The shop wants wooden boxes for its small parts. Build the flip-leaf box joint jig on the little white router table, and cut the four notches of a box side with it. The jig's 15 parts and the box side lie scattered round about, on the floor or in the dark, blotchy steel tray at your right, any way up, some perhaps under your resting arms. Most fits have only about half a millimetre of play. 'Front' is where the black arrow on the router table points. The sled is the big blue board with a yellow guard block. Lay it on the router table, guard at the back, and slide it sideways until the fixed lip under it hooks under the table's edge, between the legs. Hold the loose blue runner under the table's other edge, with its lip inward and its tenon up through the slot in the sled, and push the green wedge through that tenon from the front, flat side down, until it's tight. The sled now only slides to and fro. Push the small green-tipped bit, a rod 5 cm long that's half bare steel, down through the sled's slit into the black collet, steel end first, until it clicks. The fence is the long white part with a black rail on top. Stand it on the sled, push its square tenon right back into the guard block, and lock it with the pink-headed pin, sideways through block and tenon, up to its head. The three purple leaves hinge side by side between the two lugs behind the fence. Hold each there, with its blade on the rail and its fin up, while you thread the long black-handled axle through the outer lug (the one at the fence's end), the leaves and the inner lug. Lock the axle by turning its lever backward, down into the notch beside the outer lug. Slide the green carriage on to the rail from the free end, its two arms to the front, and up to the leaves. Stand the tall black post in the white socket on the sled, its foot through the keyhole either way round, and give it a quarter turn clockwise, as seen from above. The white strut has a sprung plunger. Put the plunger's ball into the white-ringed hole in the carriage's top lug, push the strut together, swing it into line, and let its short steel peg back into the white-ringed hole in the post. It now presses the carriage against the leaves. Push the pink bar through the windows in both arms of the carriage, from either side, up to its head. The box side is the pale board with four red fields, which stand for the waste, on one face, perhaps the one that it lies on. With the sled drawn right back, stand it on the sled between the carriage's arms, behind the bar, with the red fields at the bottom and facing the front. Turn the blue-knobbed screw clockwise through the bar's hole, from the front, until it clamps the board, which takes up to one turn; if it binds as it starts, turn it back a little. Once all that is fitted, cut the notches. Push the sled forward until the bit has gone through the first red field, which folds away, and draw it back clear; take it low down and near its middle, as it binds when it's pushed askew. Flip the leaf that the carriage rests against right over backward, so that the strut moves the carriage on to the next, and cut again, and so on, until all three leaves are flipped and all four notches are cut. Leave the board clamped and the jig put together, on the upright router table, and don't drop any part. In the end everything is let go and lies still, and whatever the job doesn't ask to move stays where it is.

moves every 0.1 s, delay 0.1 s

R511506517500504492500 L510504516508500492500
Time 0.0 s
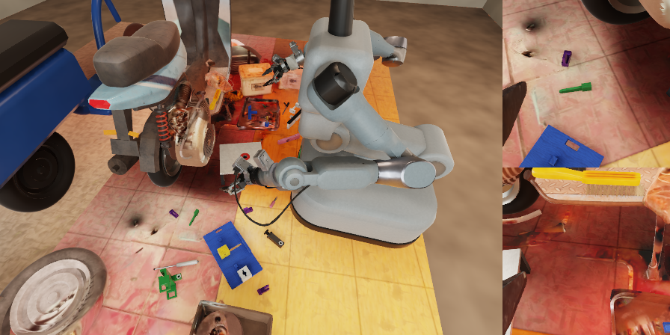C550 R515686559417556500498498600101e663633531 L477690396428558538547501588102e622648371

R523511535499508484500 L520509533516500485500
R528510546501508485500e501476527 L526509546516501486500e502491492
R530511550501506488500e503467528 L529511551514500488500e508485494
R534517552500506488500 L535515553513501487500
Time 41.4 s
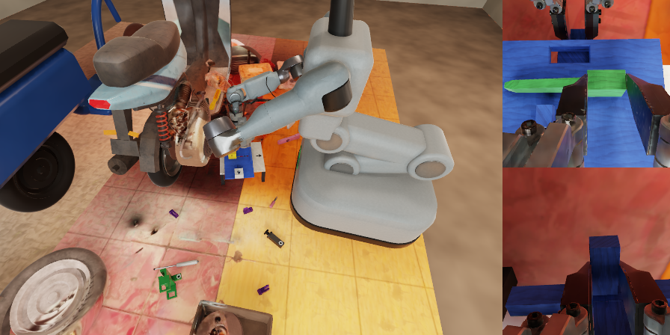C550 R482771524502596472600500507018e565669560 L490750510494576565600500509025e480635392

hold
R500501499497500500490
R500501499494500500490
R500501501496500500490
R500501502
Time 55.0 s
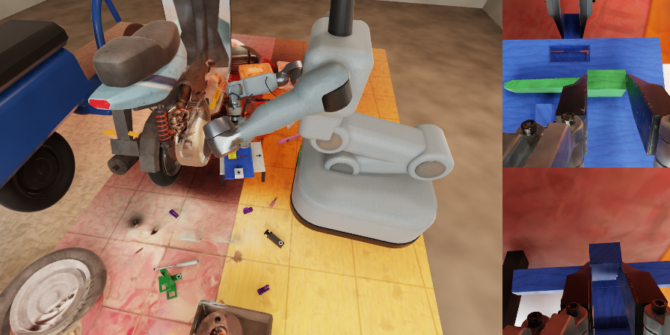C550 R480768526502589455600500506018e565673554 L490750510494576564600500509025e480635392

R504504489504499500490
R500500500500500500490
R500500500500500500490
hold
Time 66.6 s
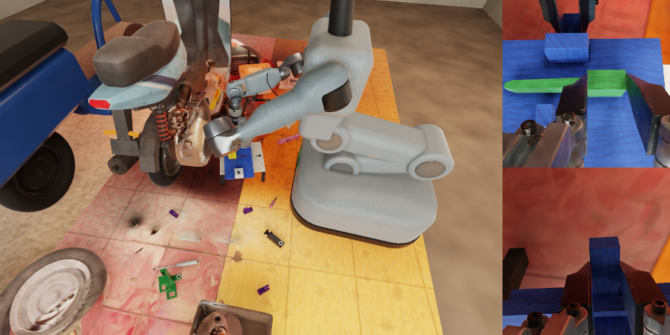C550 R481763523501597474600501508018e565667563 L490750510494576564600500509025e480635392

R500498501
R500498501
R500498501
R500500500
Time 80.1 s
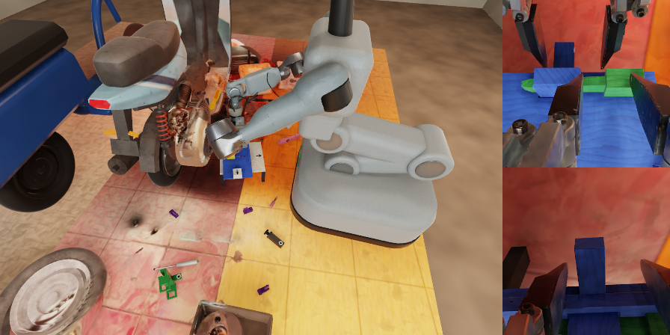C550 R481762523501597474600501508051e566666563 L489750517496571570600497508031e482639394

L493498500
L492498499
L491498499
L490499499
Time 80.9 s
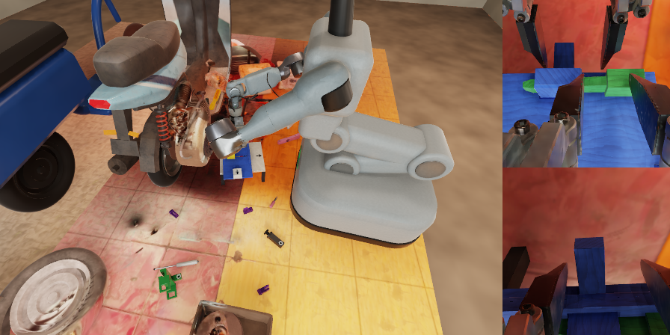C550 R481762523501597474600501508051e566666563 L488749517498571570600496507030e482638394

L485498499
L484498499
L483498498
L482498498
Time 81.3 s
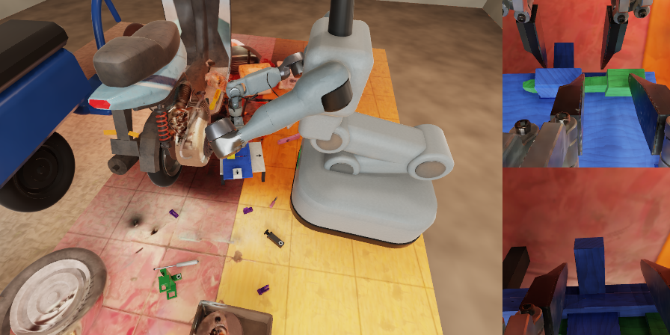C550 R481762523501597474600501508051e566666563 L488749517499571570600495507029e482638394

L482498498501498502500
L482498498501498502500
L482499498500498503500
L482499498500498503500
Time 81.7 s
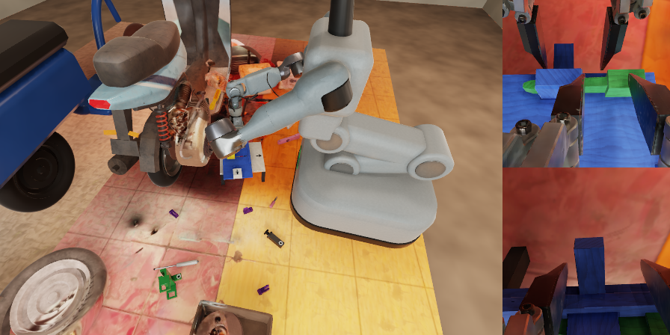C550 R481762523501597474600501508051e566666563 L488749517499571571600495506029e482638394

L482499498500497503500
L482499498500497503500
L483499498500498503500
L483499498500498503500
L483499498500498503500
L486499498
L489499499500498502500
L491498499500499501500
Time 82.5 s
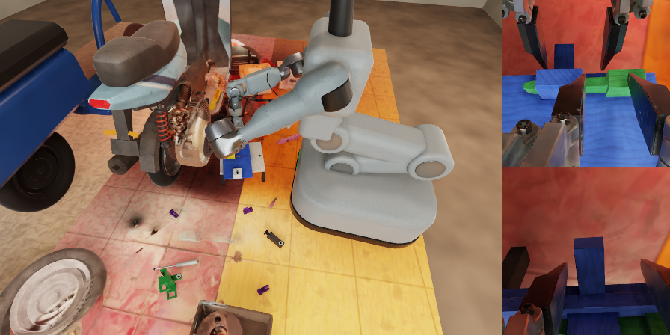C550 R481762523501597474600501508051e566666563 L488749517499571571600495506029e482638394

L494498499
L497498500500499500500
L499498500501500500500
L499494496
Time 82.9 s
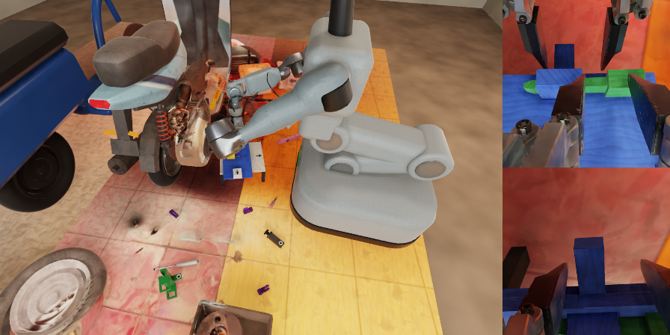C550 R481762523501597474600501508051e566666563 L488749517499570571600495507029e482638393

L499491491
L499493494
L500497499
hold
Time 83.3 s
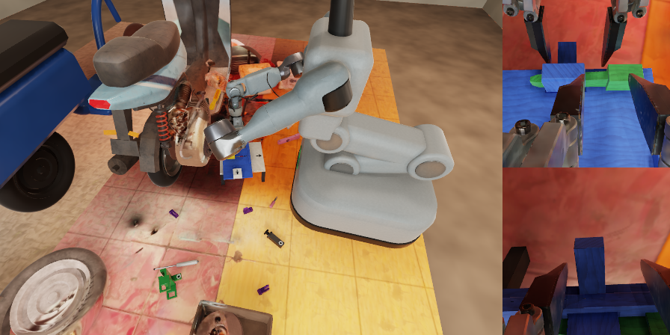C550 R481762523501597474600501508051e566666564 L488747515499570571600495507029e481636391

hold
hold
R500486504 L500493494501496499471
R500473507 L501487488502492497471
R503454511497498510500 L509490488505482493481
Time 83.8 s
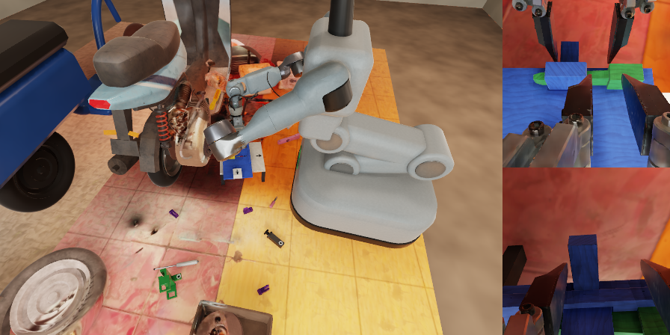C550 R482757525502597474600500507051e571663567 L487745512495570572599494512002e483638388

R510444510493495519500 L517494494508474490500
R528446508493494522500 L530504499509473488500
R538449501493494521500 L530508504509473489500
R548454497493493520500e583451523 L527514509509472488500
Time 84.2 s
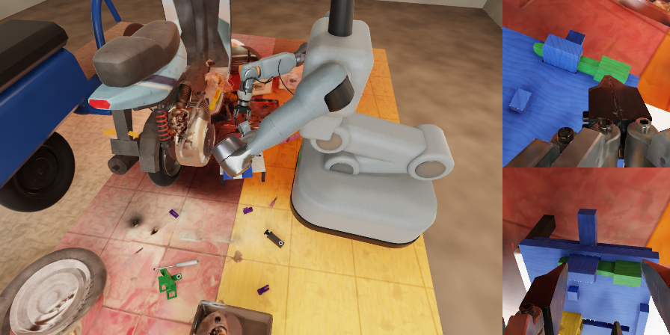C550 R490736529476590464595529511051e593649579 L493745511474563574585478548000e492649382

R550457497493494520500e577437518 L523516513509472488500
R553461496493494520500 L510517513506478491500
R556465496493493521500 L501516512504484493500
R550474493491492522500 L491513511502491497500
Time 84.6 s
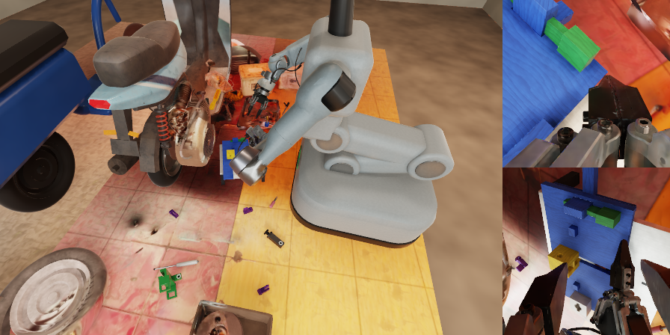C550 R507720530453576455581558513051e620624586 L498750516460560569562462569000e502663387

R545478490489490527500e553476477 L492513510
R533485492491494519500e547498476 L493508505
R519503505498502502500 L497503501
R498497503
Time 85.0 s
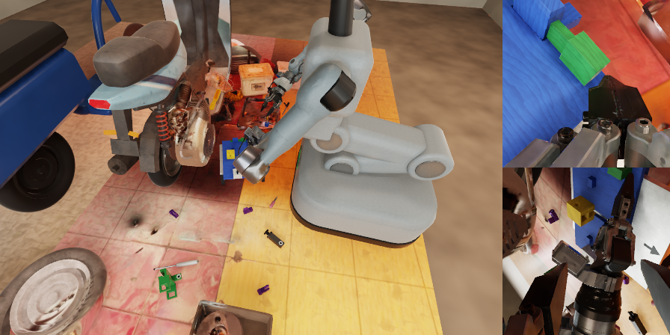C550 R518715528441559445564576513051e631612583 L496753519458560568560462570000e504666390

R499498499
hold
R500499498
R501500498
hold
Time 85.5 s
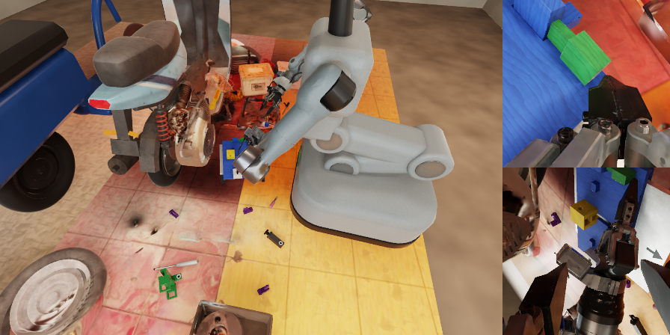C550 R518714528441559445563576513051e632612583 L496753519458560568560461570000e504666390

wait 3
L500501500
L500502500501501500500
L498501500
L495501498
L494500498
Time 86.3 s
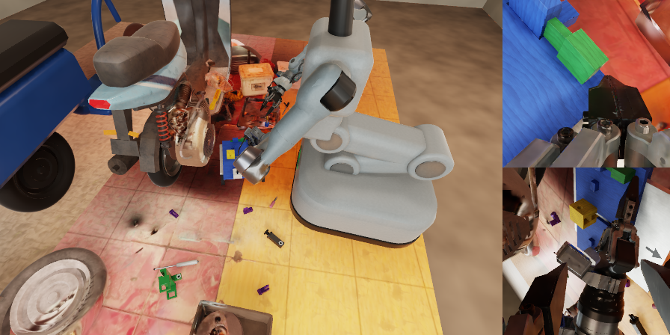C550 R518714528441559445563576513051e632612583 L496754519459560569560460569000e504666390

L493499498
L493499498
L493500498
L492500498
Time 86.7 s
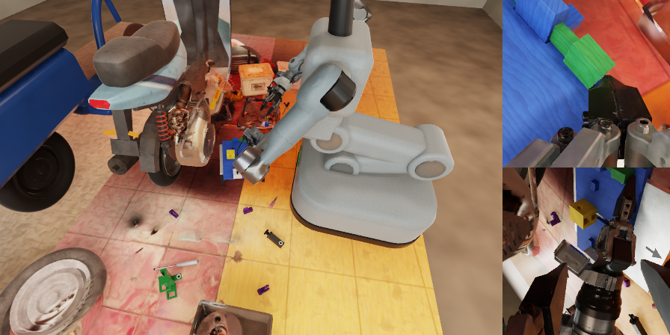C550 R518714528441559445563576513051e632612583 L495753519459559569560460569000e504665390

L491500498
L490499497
L489499497
L487499496
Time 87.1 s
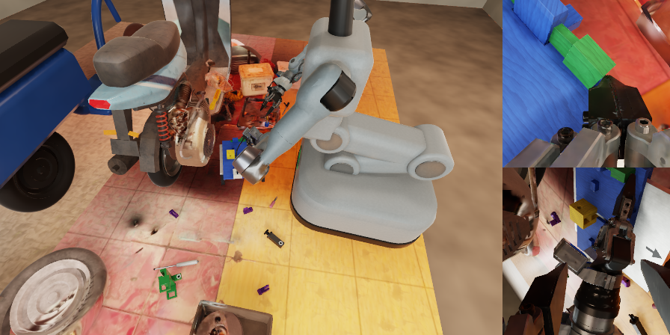C550 R518714528441559445563576513051e632612583 L495754519460560570561460569000e504665390

L486499496
L486499496
L486499496
L487499496
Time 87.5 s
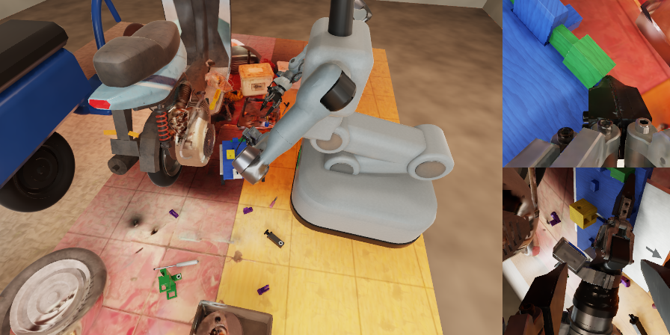C550 R518714528441559445563576513051e632612583 L495754519461560570561459568000e503665389

L487499496
L487499496
L487499496
L487499496
L487499496
L485499496
L484499496
L483499495
L482499495
L481499495499498502500
L480498494499498502500
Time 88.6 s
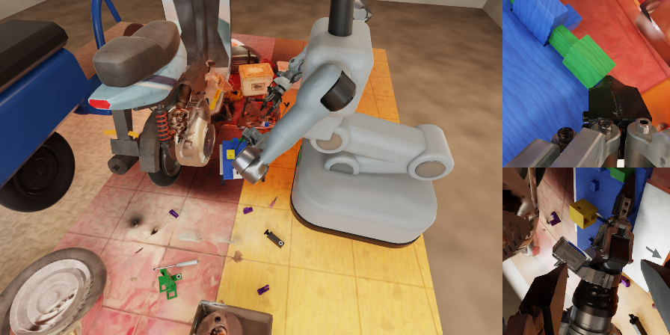C550 R518714528441559445563576513051e632612583 L495754519462560570561459568000e503664389

L479498494500497503500
L478498494500497503500
L477498494500497503500
L476498494499497503500
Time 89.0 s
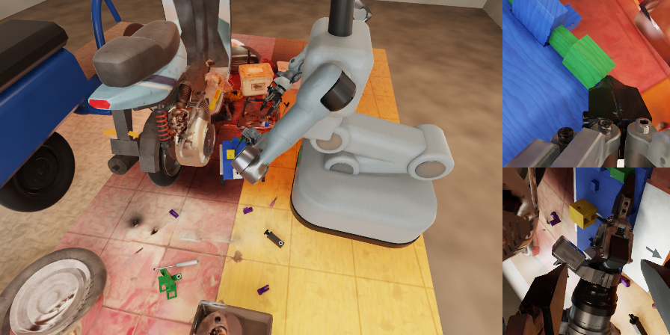C550 R518714528441559445563576513051e632612583 L495754519463560571562459567000e503664389

L476498494499497503500
L500500500500500500500
hold
L497500499
L497500499
R502506511512503497469 L501496496
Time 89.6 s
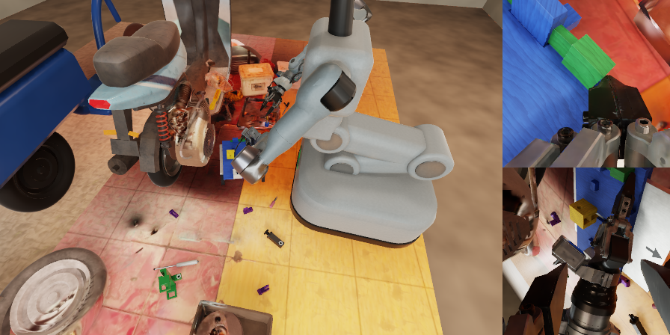C550 R518714528441559445563576513051e632611582 L495754519463560571562459567000e503664388

R505513522525507495469 L505492492
R508517533527508495478 L507485487499501501500
R512523542525507495494 L507479485
R513530552523507495500e505507496 L503482489497506503500
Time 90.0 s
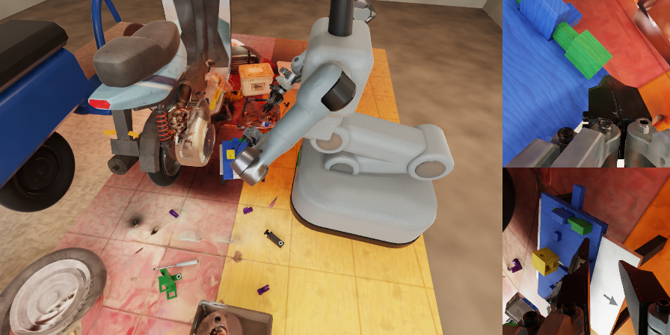C550 R522725546443580482572560535020e635611580 L497748514463561570564461567000e501661385

R515532552520506496500e502511497 L501489494494510505500
R514534556519507496500 L495492496493511507500
R515536557518507495500 L493493497493511507500
R514536557518506496500 L491496497492511506500
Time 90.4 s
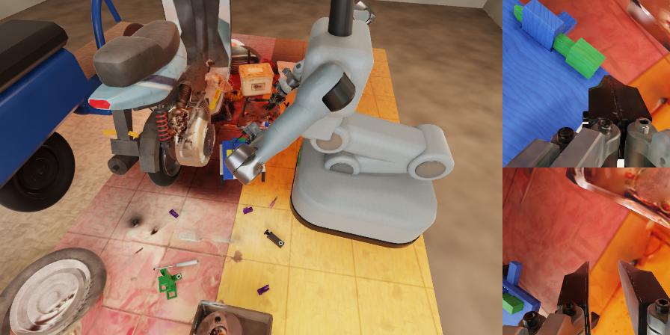C550 R527737565446584507578547542020e635615580 L496746513468565569575472560000e496655384

R514536558518505496500 L489497498493511506500
R514537558518506496500 L488497499493512507500
R512537559518506496500 L488499499492512507500
R512538559519507495500 L486500501493511507500
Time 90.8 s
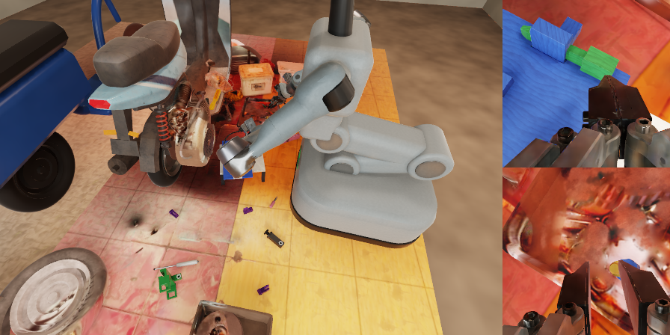C550 R532751588451581533583531547020e632627578 L493745512474570567586485549000e490649386

R511537560520507495500 L486500501493511507500
R507538558522508495500 L487502500492511507500
R506538559525509495500 L487500501493511507500
R501532545521508495500 L489501501493511506500
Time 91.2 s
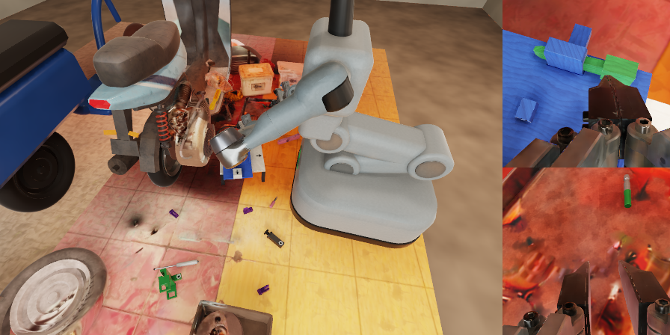C550 R534765612461568562589510545020e627646570 L489746513478575563594498535000e485642390

R500525534516506496500 L490502500492511506500
R496516524508503498500 L492500500493511507500
R498514518502502498500 L493500500493511507500
R499507511 L496501499495507504500
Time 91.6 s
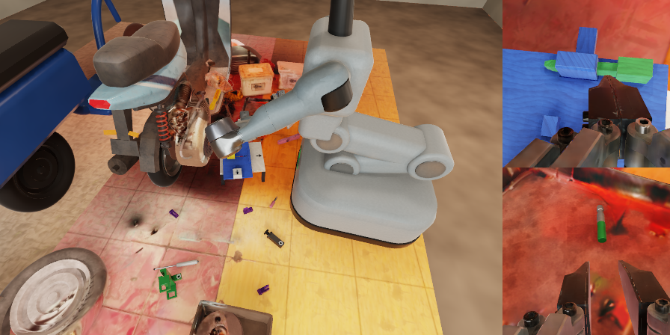C550 R533772622466560573591501541020e620659564 L486747513482579558598509519000e481638395

R501503504 L497499500
R502502500 L498500498
hold
hold
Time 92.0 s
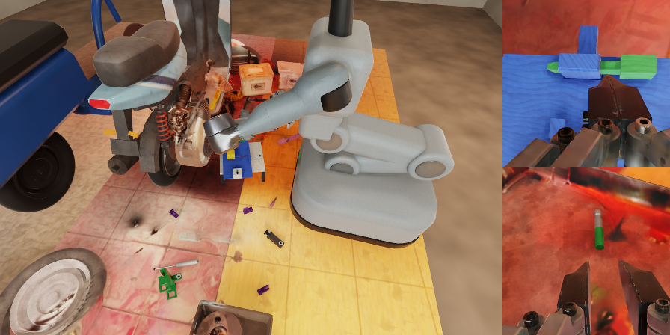C550 R533773623467560573591500541020e618660563 L486746513482580557598510517000e480636397

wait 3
L500500500500500500540
L500500500500500500540
L500500500500500500540
L500500500500500500540
L500500500500500500540
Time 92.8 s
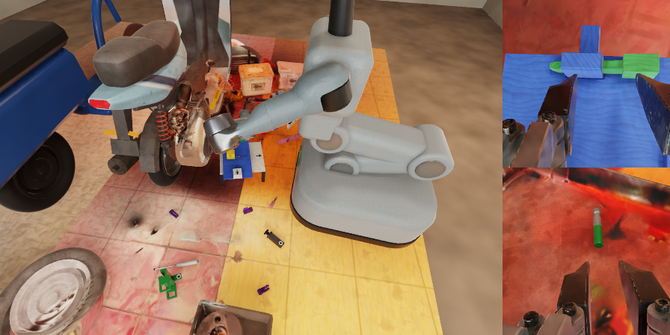C550 R533773623467560573591500541020e618660563 L486746513482580557598510517050e480636397

L500500500500500500540
L500500500500500500525
L500500500500500500512
hold
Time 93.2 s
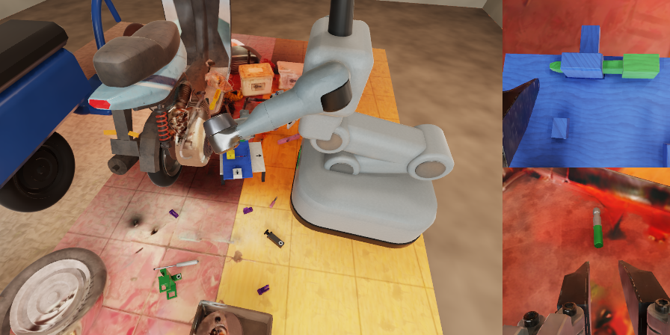C550 R533773623467560573591500541020e618660563 L486746513482580557598510517090e480636397

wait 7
L501502502
L501504503
L502505504501500500500
L503506504
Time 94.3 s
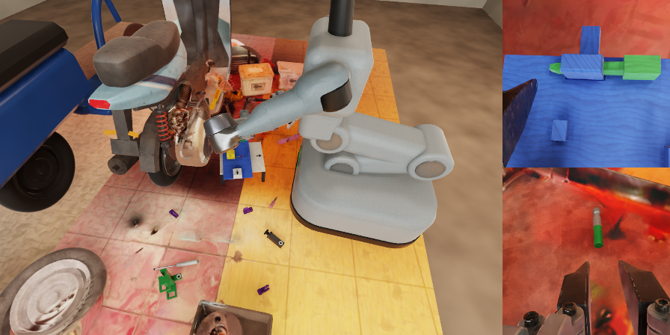C550 R533773623467560573591500541020e618660563 L485747514481580558598511517090e480636398

L503507504
L502504504
L501504503
L501505504
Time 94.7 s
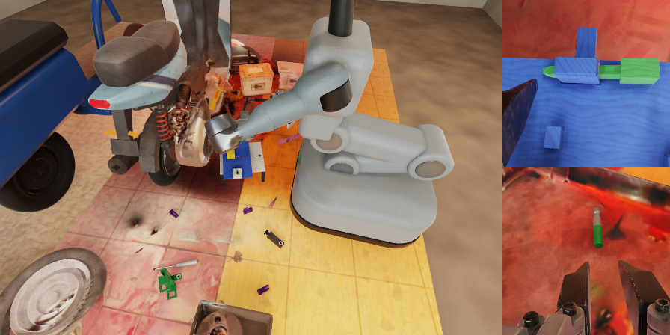C550 R533773623467560573591500541020e618660563 L486749515481580558598511517090e481638399

L501506504
L500506504
L500506504
L500505504e504508501
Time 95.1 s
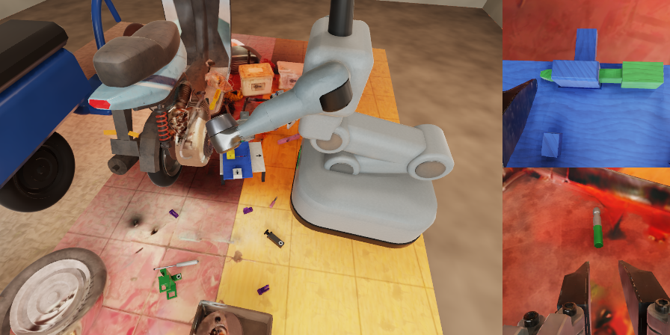C550 R533773623467560573591500541020e618660563 L485751516481580558598511517090e481639400

L500505504e504509500
L499504504
L499503502
L501501502
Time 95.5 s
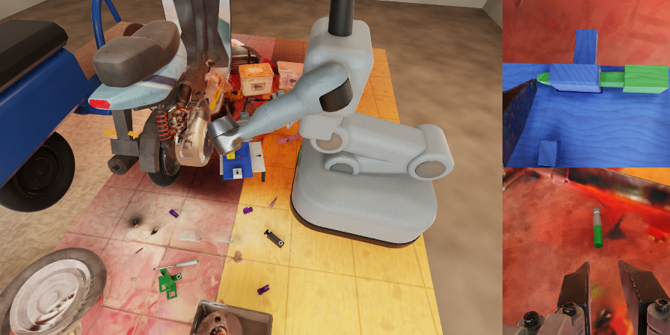C550 R533773623467560573591500541020e618660563 L485753517482580558598511517090e482641401

L501500501
L501500502
L501500502
hold
hold
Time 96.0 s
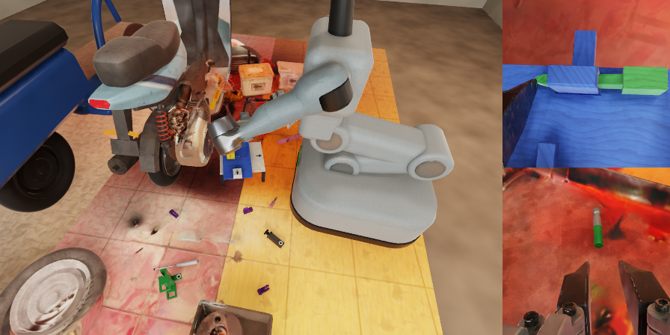C550 R533773623467560573591500541020e618660563 L485753517482580558598510517090e482641401

L500500500501500499460
L500500500501500499460
L499500499500499500460
L501501499500500500460
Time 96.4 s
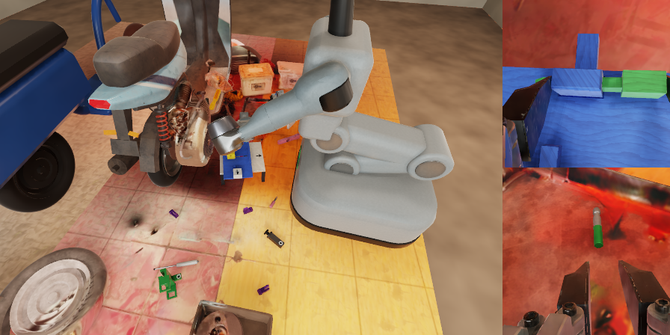C550 R533773623467560573591500541020e618660563 L485752518482579558598510517071e482641401

L501501499500500500460
L501501499500500500460
hold
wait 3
L501500499500500500514
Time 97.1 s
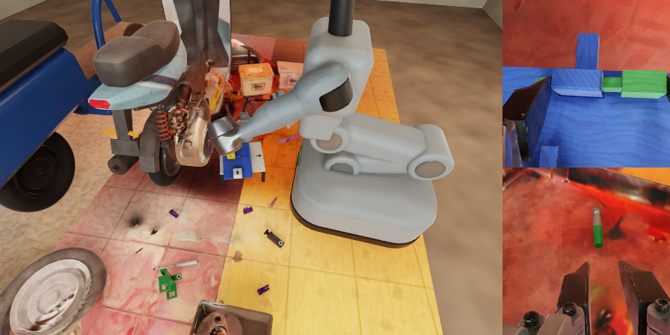C550 R533773623467560573591500541020e618660563 L485752518482579559598510517071e482641401

L501500499500500500514
L501500499500500500512
L498498502
L497498502
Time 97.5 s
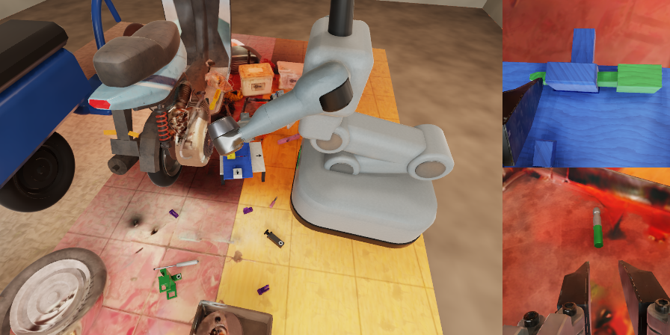C550 R533773623467560573591500541020e618660563 L486753517482579558598510517084e482642400

L497498502
L498499501
L498499501
hold
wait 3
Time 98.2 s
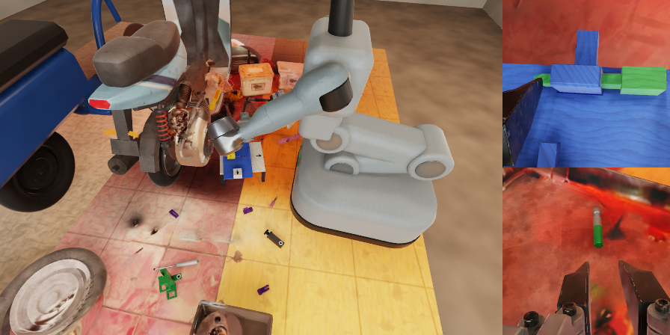C550 R533773623467560573591500541020e618661563 L485753517482579558598510517084e482641400

hold
R499502502
R498503504501500501500
R497504505
R498504505
R497503505
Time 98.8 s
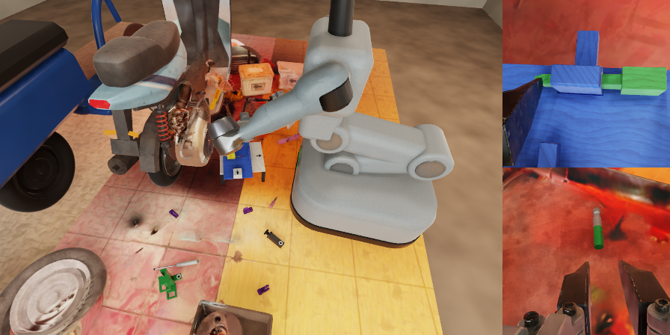C550 R532774624467559573591501541020e617662563 L485753517482579558598510517084e482641400

R497504505
R497504505
R498504505501501500500
R498504504
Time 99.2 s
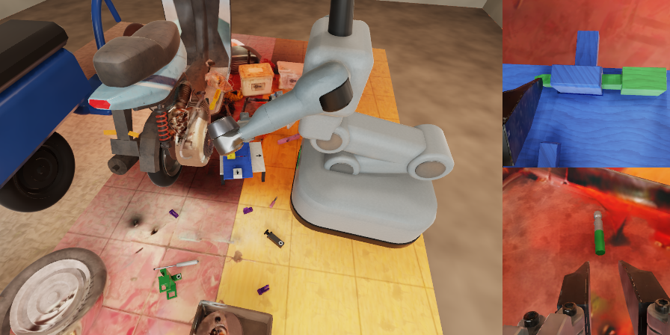C550 R531776626467559574592500540020e615663562 L485753517482579558598510517084e482641400

R497504504
R497504506
R497503505
R498504504
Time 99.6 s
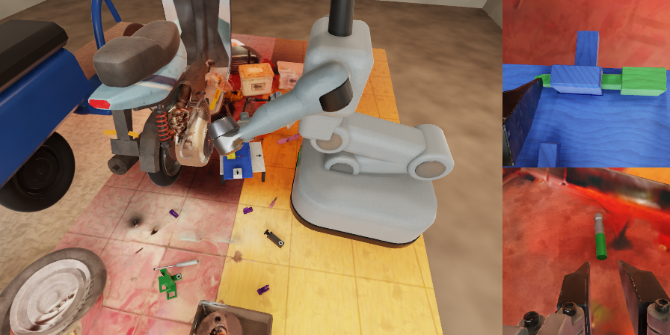C550 R530778628467558574592500540020e613665561 L485753517482579558598510517084e482641400

R498504504e497505494
R498504505e497506494
R499503507
R498502507
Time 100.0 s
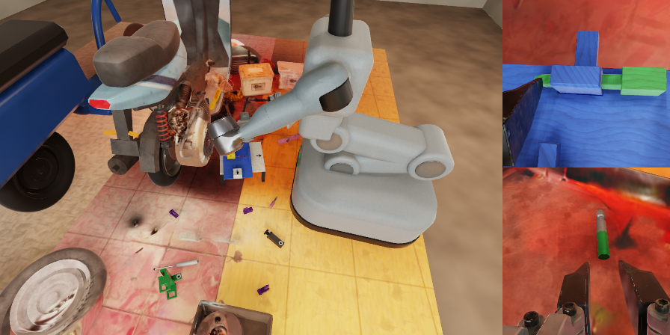C550 R529779630467559574592500540020e612667559 L485753517482579558598510517084e482641400

R497503506
R497503506
R499502505
R498501504
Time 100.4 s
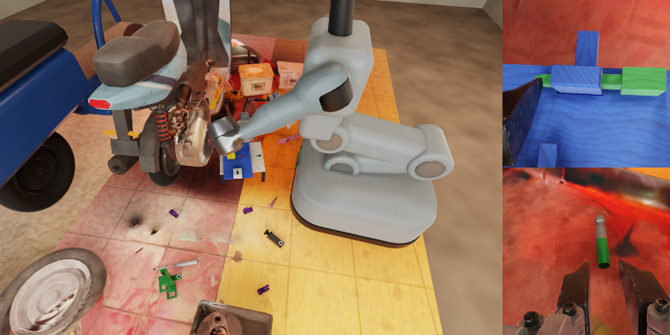C550 R529781631467558574592500540020e610667559 L485753517482579558598510517084e482641400

R497501505
R498501504
R500502502
R500503500
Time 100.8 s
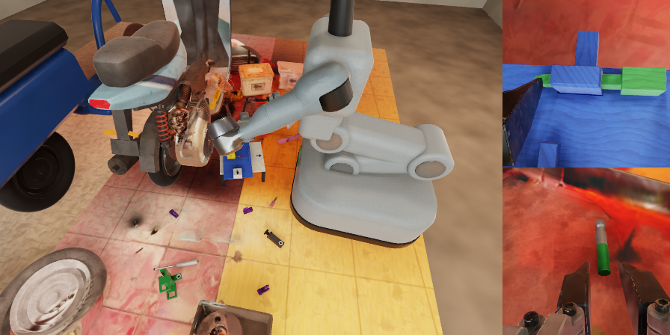C550 R528781633467558574592500540020e609668559 L485753517482579558598510517084e482641400

R499502501
R500500500
R500500500
hold
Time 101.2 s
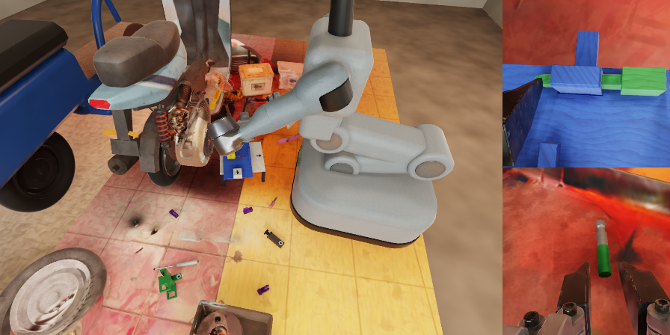C550 R528781633467558575592500540020e608668559 L485753517482579558598510517084e482641400

hold
R500500500500500500480
R500500500500500500480
R500500500500500500489
R500500500500500500493
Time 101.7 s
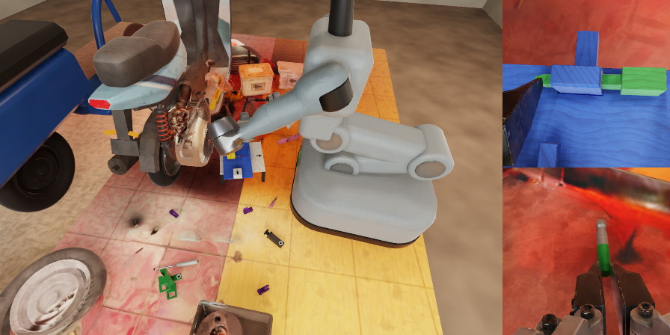C550 R528781633467558574592500540007e608668559 L485753517482579558598510517084e482641399

R500500500500500500493
R500500500500500500493
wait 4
L503489492
L505478484
L508467470501497492500
L511460462502495484500
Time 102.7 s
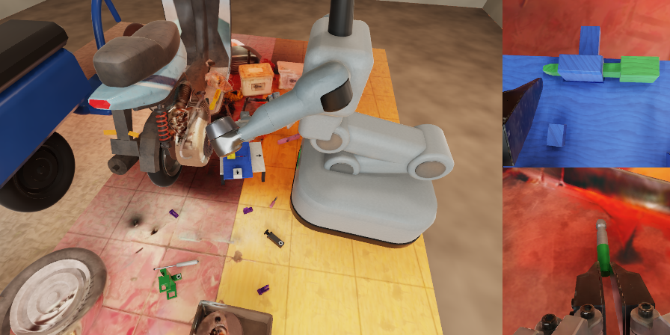C550 R528781633467558574592500540008e608668559 L488745511485580558598505519084e482636391

L506462453502494482500
L505467450503495482500
L503474445503494481500
L501478444502493480500
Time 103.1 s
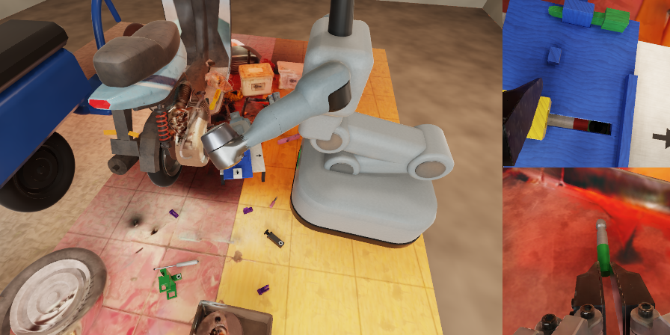C550 R528781633467558574592500540008e608668559 L489732490502579561594477527084e485624369

L500485451502492478500
L499489459503491475500
L496497477501494485500
L492502490499497497500
